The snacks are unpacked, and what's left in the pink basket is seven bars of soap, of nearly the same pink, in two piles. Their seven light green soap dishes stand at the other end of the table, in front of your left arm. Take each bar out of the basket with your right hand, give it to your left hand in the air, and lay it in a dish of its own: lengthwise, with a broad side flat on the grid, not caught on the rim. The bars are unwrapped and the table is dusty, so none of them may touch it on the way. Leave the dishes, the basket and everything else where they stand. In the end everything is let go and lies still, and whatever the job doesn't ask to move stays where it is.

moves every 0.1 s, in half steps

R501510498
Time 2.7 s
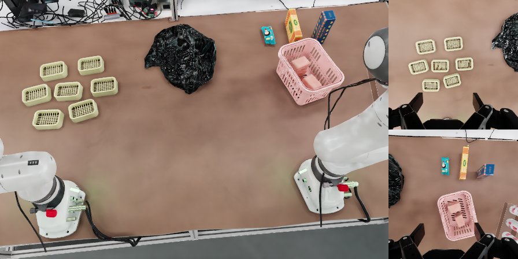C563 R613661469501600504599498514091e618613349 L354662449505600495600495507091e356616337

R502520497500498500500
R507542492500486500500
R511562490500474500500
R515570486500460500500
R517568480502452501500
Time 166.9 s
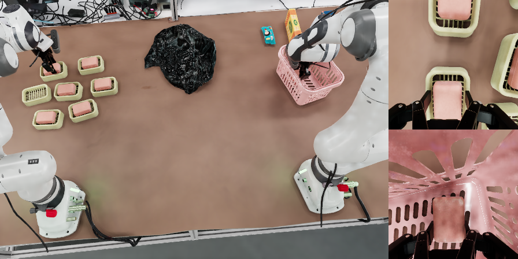C563 R622777456500600499487501599055e618626375 L316771470500600499526500403066e344643370

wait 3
R500480500 L499484502
R500458500 L499466502
R500412500 L505428499
R501372498 L513396498499498497500
R502340497 L527386493499496495500
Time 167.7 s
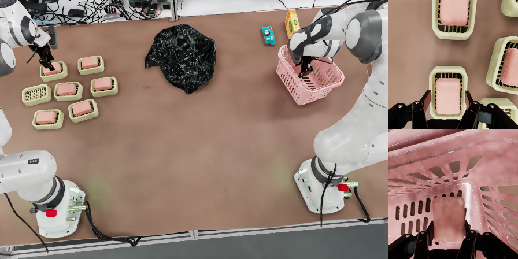C563 R621767457499600500487500599055e618622369 L317762470500600499526499403066e345639367

R502324497 L541390490498494492500
R501340494 L549418488496494488500
R499364495 L555446486494492487500
R498388496497500493490 L556468489495490485500
R501426503497502493490 L545484495497490486500
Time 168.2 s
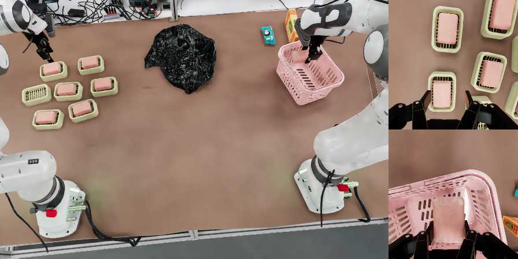C563 R619740455496600500485499599055e620614351 L325747467505600496528494404066e346633362

R490432505493506496490 L552484494495488481500
R483432506492508498490 L565480493493486477500
R471422506490510501490 L575472492491484472500
R452418506487514506490 L581464493491482472500
R437420504483520513490 L585460495491482469500
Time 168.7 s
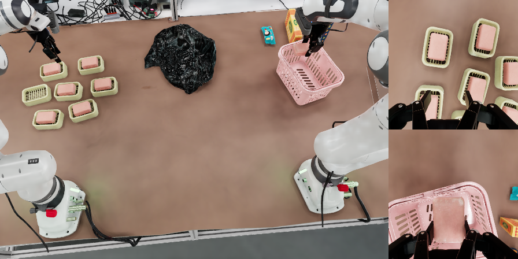C563 R614728454493600495488504599055e619613346 L337744463519598490534484407066e347631360

R426426502481522516490 L584460497491480469500
R421440504477524519490 L584462499489480468505
R415452505476524521490 L583462501489480468505
R410466506473526521490 L583464501489480468505
R408478510473526521490 L585462502490480466500
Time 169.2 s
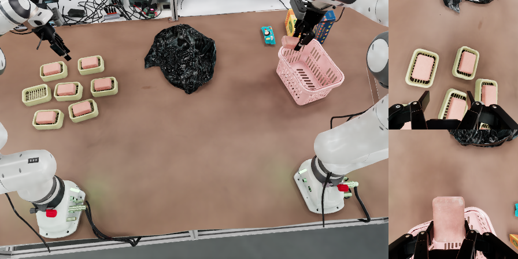C563 R598716450476596484498516599055e619613346 L353738459537592485540470413071e347630359

R406490513472526520490 L586462500490480466500
R406498513472526520490 L584460499489480468500
R403500514469524521490 L583460498489480468500
R404498512469524521490 L584460497489480468500
R416498515473522518490 L574464498491482472500
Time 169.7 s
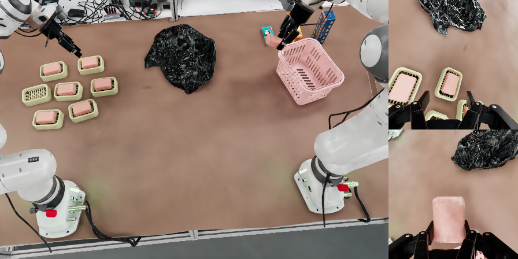C563 R579714448458587474506531595055e617614352 L369731457555582483541456420071e347630358

R416498515473522518490 L574466493491480472500
R412496510473524518490 L578464491490480470500
R419496510474522517490 L571466491490480473500
R415496510472522516490 L572464489489480472505
R410494509470522519490 L574462489490480470505
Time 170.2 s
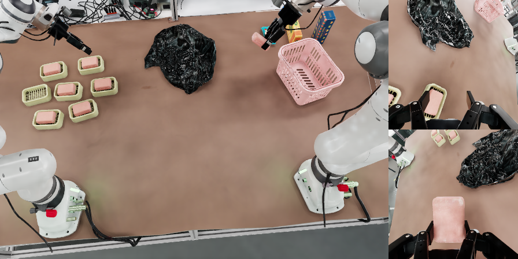C563 R563713447442576470512544589055e616616356 L383726454568571483540444428074e347628357

R419496510471520517490 L569466490490482470505
R417498511471520517490 L571464491490480470500
R412498510470520519490 L573464490490480470500
R418498509471518517490 L567464494490480473500
R414498507471518517490 L569464490489480472500
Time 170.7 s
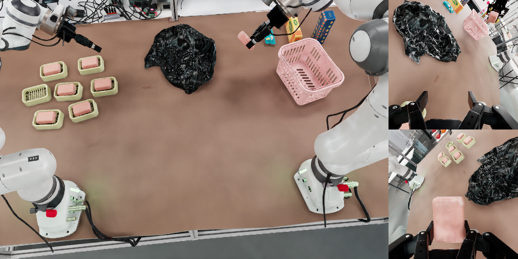C563 R547711446429562467513558580055e614617360 L397721451581557485536432436077e348627355

R411498505470520519490 L571460491489478472500
R405498503469522521490 L573458490488478469500
R404500501468522523490 L575458492488478469500
R402504500466522522490 L575460492487476471505
R404506501467522520490 L574460493487476471505
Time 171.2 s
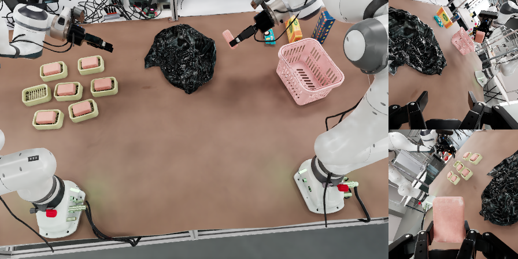C563 R529707444416543468510572569055e612619363 L412715448591540489528421445079e350625352

R403508502467522520490 L574460493487476471505
R403508502468522518490 L573462495487476471500
R401506501467524520490 L574464498489474472500
R401506501467524520490 L573466502488474474500
R402506500469522521490 L574470505488474474500
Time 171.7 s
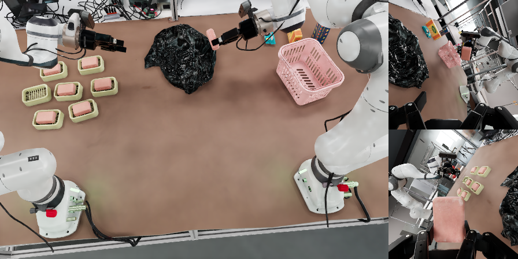C563 R511705443406523475505583555055e609621366 L428708444598521495517412456081e352623350

R402508500467522520490 L575472508488474474500
R401508501470520519490 L577476511489476475500
R401510501471518517490 L581480513492476479500
R401510501473516518490 L580484515494478480500
R401512501477514514490 L582488519495480485500
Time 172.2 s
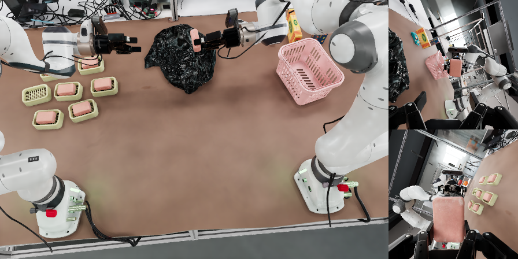C563 R493704440401505484498591541055e604623369 L444703442600505504506407465081e355623350

R400514500481510512490 L582492523497482489500
R398512502486508508490 L581494528499484490500
R424510510490506505490 L557498530500486493500
R428510515493504503490 L552502534500490496500
R435510519 L549506539502490497500
